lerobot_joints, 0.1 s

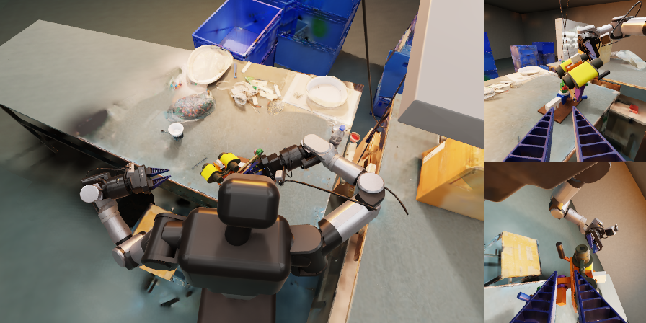R joints -83 -73 77 -99 7 -66 -69, 277 -12 289, -46 86 -23, 37 42 83, 25. L joints -1 34 52 -95 128 104 154, 278 306 268, 39 -92 4, -92 -39 2, 26. Camera -172 -22 1221, 49 3 -87, 8 -100 1
{"right_j1.pos": -82.7, "right_j2.pos": -72.8, "right_j3.pos": 77.3, "right_j4.pos": -99.0, "right_j5.pos": 7.4, "right_j6.pos": -66.4, "right_j7.pos": -68.5, "right_grip.pos": 24, "left_j1.pos": -1.2, "left_j2.pos": 34.1, "left_j3.pos": 51.6, "left_j4.pos": -95.3, "left_j5.pos": 127.6, "left_j6.pos": 104.4, "left_j7.pos": 153.5, "left_grip.pos": 25}

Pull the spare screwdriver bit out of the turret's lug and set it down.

{"right_j1.pos": -82.8, "right_j2.pos": -73.2, "right_j3.pos": 77.0, "right_j4.pos": -98.4, "right_j5.pos": 7.2, "right_j6.pos": -66.9, "right_j7.pos": -68.4, "right_grip.pos": 25, "left_j1.pos": -1.2, "left_j2.pos": 34.1, "left_j3.pos": 51.6, "left_j4.pos": -95.3, "left_j5.pos": 127.6, "left_j6.pos": 104.4, "left_j7.pos": 153.5, "left_grip.pos": 26}
